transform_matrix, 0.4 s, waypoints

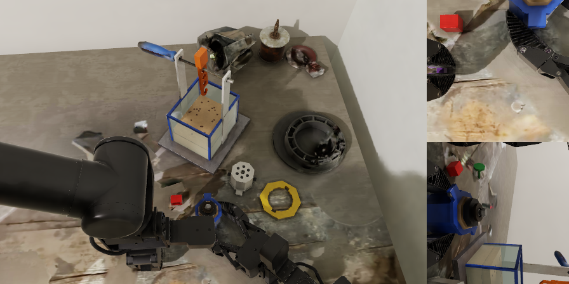R 388 106 34, 54 82 -18, 83 -55 0, 53. L 284 204 19, 0 -1 -100, -98 -22 0, 7. Camera 150 59 777, 50 8 -86, 15 -99 0
right matrix: 0.095 0.834 0.544 0.388 0.150 -0.552 0.820 0.106 0.984 0.004 -0.177 0.034; gripper: 0.053
left matrix: 0.215 -0.977 0.004 0.284 -0.976 -0.215 -0.010 0.204 0.011 -0.002 -1.000 0.019; gripper: 0.007

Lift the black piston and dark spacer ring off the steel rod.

right matrix: 0.098 0.829 0.550 0.388 0.149 -0.559 0.816 0.106 0.984 0.002 -0.178 0.034; gripper: 0.012
left matrix: 0.218 -0.976 -0.002 0.286 -0.976 -0.218 -0.006 0.204 0.005 0.003 -1.000 0.019; gripper: 0.026
